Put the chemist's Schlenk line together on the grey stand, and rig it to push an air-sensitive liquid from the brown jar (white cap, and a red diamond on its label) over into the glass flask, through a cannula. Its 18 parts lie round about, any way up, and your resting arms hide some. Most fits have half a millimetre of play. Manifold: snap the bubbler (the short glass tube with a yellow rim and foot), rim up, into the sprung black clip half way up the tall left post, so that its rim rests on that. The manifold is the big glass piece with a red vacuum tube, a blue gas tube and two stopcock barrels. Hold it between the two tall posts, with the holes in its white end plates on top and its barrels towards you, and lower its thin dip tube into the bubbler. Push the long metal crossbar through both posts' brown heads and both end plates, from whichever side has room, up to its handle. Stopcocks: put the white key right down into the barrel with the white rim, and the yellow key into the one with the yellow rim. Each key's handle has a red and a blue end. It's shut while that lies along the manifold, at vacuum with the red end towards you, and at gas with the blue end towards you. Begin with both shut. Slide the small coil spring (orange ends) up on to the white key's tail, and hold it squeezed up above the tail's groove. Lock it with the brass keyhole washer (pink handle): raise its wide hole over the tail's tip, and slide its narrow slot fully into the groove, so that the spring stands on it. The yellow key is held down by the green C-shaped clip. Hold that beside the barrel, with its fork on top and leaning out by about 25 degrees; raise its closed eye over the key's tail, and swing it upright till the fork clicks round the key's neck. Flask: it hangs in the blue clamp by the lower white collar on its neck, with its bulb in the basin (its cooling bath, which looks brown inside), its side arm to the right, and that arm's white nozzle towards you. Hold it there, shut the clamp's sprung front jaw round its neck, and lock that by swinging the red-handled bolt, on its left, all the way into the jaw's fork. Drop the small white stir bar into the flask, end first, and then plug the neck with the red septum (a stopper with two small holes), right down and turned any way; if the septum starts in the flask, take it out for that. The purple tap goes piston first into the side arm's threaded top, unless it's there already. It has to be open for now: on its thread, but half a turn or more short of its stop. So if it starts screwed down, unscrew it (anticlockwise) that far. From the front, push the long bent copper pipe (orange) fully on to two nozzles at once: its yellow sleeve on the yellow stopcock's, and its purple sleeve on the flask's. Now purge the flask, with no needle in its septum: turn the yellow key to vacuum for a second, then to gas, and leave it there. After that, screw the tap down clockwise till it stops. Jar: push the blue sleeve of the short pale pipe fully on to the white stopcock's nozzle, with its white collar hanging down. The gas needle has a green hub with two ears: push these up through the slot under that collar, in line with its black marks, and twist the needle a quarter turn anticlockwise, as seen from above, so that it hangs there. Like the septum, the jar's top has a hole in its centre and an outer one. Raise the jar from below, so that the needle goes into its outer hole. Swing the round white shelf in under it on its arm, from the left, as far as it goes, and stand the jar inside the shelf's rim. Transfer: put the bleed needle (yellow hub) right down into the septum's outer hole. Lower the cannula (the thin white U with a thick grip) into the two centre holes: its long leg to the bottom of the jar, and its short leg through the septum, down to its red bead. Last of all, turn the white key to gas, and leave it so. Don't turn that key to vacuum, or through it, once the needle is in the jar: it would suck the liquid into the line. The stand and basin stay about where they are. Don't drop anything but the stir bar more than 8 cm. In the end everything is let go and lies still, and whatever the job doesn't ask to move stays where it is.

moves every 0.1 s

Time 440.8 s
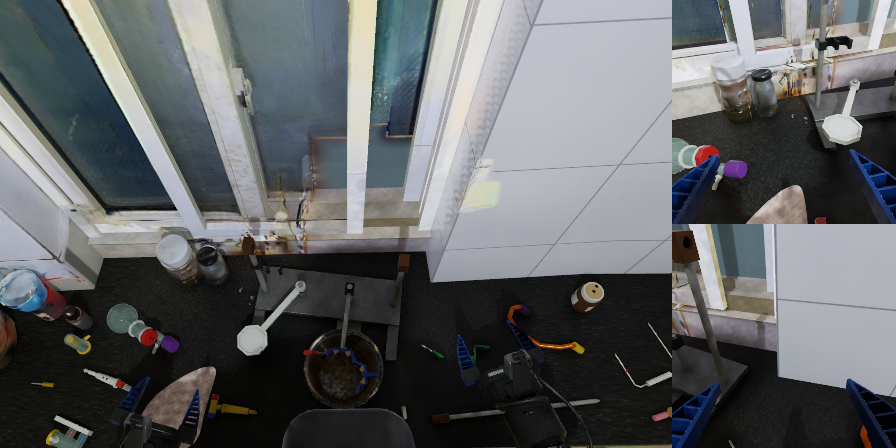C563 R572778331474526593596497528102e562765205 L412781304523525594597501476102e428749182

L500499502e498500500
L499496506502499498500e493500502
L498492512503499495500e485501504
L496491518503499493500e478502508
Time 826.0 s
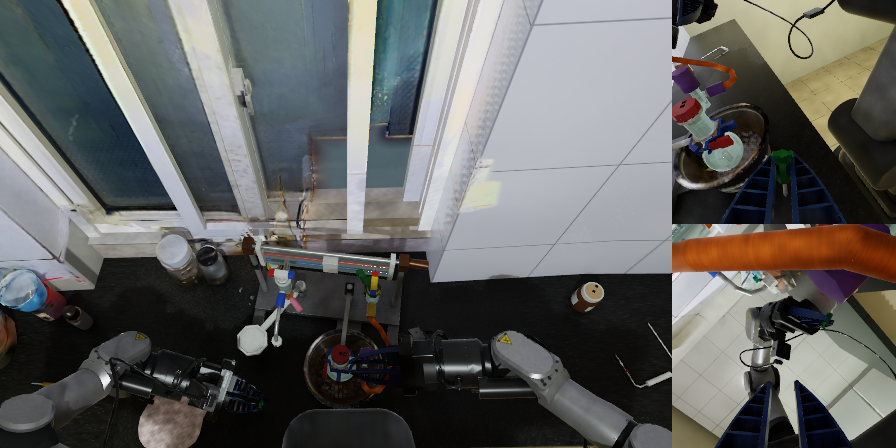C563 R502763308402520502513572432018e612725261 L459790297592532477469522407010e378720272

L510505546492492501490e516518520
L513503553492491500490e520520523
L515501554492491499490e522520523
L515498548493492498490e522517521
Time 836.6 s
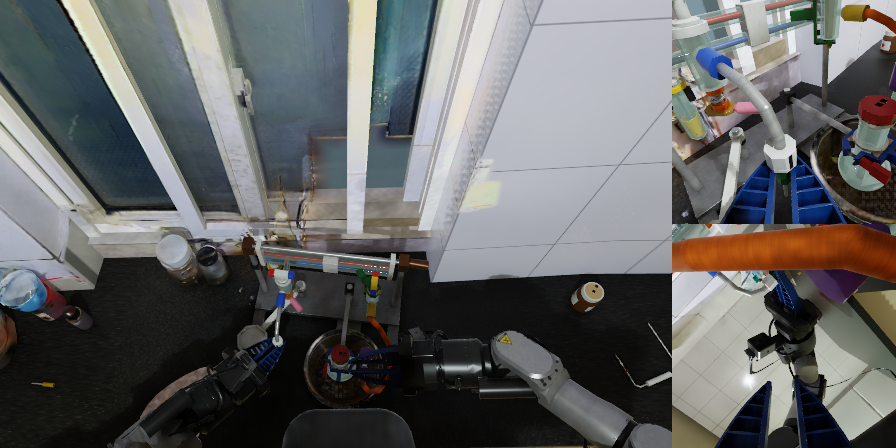C563 R502763308402520502513572432018e612725261 L466786328568525569569507428010e379746231

hold
hold
hold
L500500500500500500514
L500500500500500500512
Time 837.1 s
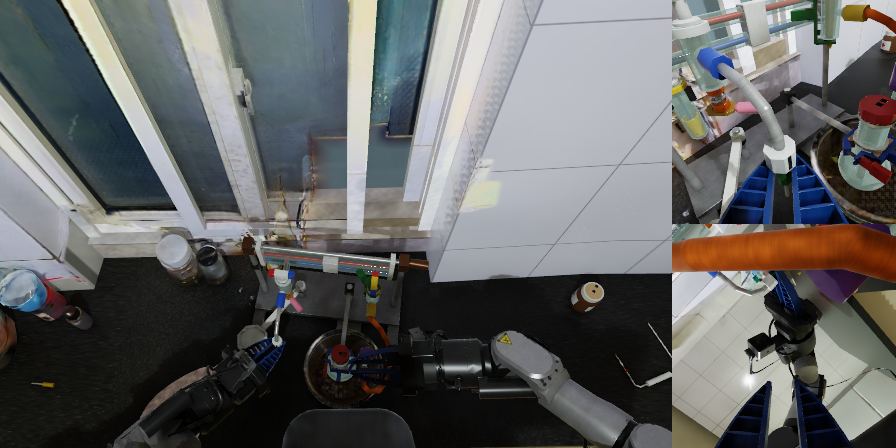C563 R502763308402520502513572432018e612725261 L465786328568525569569507428012e379746231

L500500500500500500508
hold
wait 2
L493498495e493488499
L481494484e483464501
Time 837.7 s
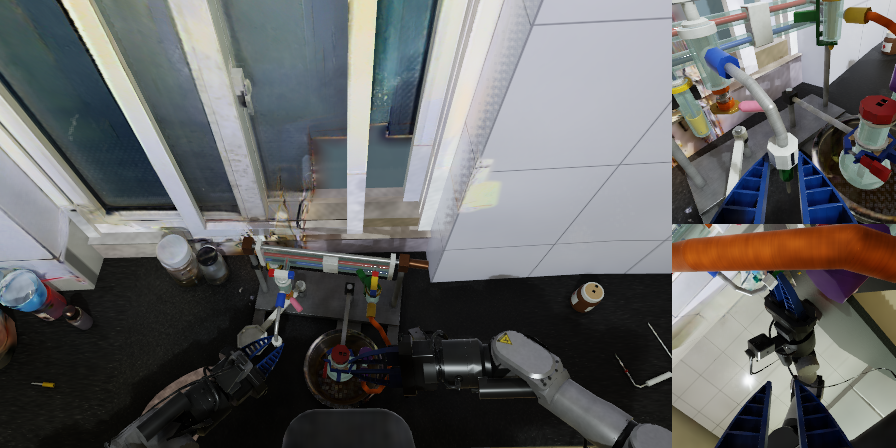C563 R502763308402520502513572432018e612725261 L463785326568524569570507429021e377742231

L481494479e482459502
L491499487e491478501
L499501495
hold
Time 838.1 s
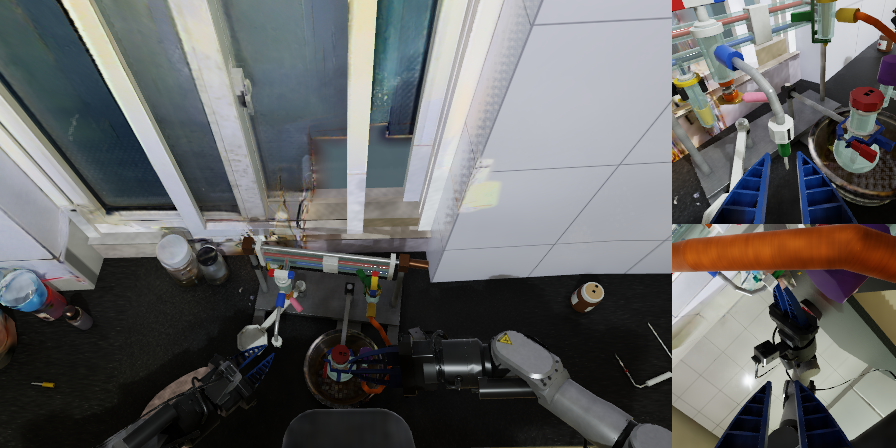C563 R502763308402520502513572432018e613725261 L459784322568525569570507429021e373733231

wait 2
R507499508501504500500e502496495
R525497526502514497500e508482486
R547496543504523493500e512464477
R563499548505526488500e511452476
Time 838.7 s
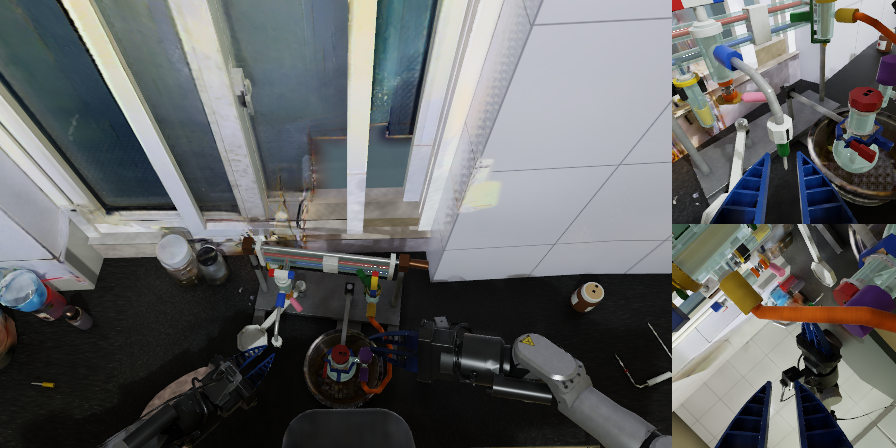C563 R515762322407525527501575434018e615716256 L460784322568525569570507428021e373733231

R565504542504525483500e506448480
R554507529502519483500e501453488
R533506514500510489500e499469495
R513504504499504495500e499488499
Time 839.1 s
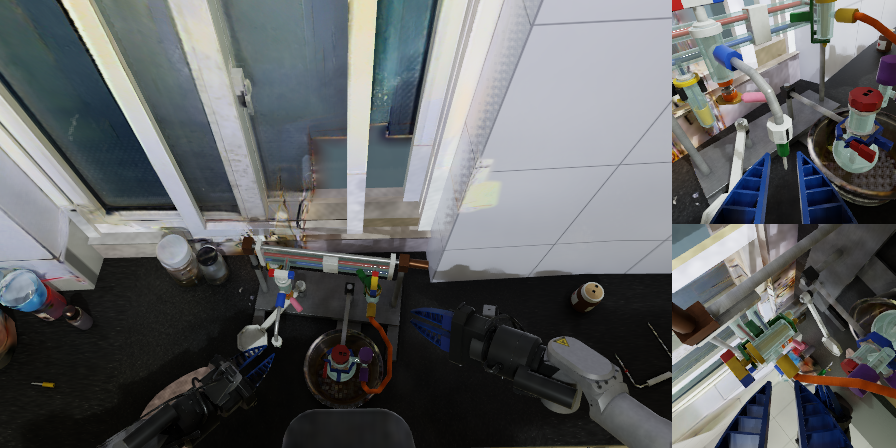C563 R533764334421539548500577437018e616700251 L460784322568525569570507428021e373733231

R502501500
hold
hold
hold
R503501503501501499500e500502500
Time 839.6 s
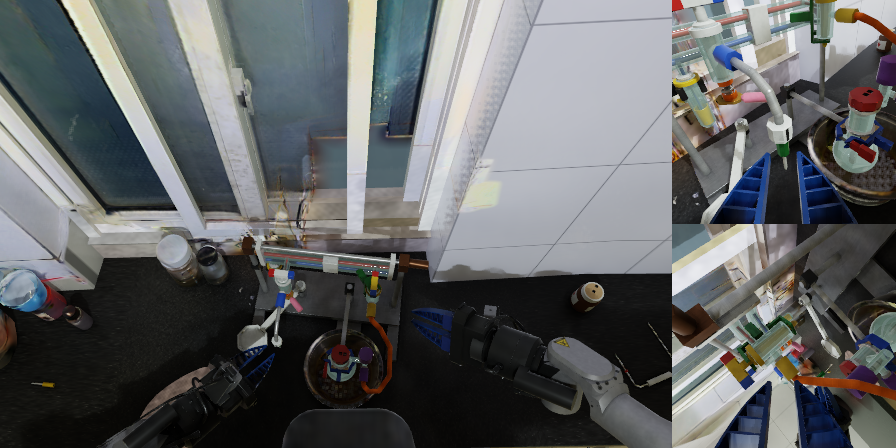C563 R533764334423541549501577437018e616700251 L460784321568525569570507428021e373733231

R510505511503503497500e500503501
R520511522505507494500e500506503
R532518532506510490500e500508504
R542523537506512487500e500509506
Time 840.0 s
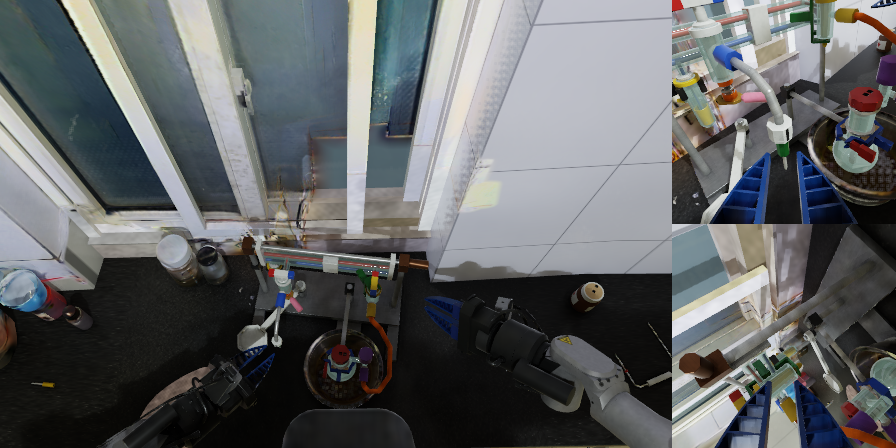C563 R543770344434545560503582443018e616702252 L460784321568525569570507428021e373733231

R551528540506513483500e500510508
R559533539506514480500e499511510
R566536536504514476500e499511512
R571540528500513474500e498510515
